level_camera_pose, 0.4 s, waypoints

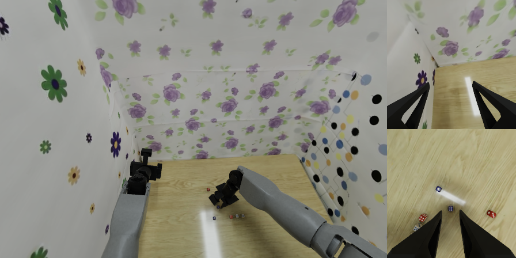R 128 884 325, -33 92 -23, -55 1 84, 35. L -216 722 448, -6 60 79, 99 14 -3, 89. Base. Camera 930, 0 73 69, 100 0 0
R532721331467592477445501584035 L446680362494560579599514497089 B500500500

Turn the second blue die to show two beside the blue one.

R532722330490599492446501584036
